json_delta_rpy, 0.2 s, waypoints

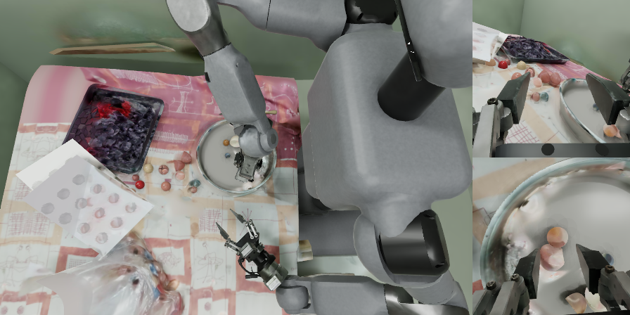R 224 -43 70, 8 2 -100, 96 -27 7, 42. L 294 140 161, 67 -74 -3, -72 -66 23, 61. Camera 261 208 1064, 0 -29 -96, -100 1 0

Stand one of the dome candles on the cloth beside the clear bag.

{"right": {"position": {"x": 1.3, "y": -1.9, "z": 0.0}, "rotation": {"roll": -0.2, "pitch": -0.1, "yaw": 0.1}, "grip": 0.47}, "left": {"position": {"x": -0.1, "y": 3.7, "z": -0.1}, "rotation": {"roll": -1.0, "pitch": 0.2, "yaw": 1.7}, "grip": 0.68}}
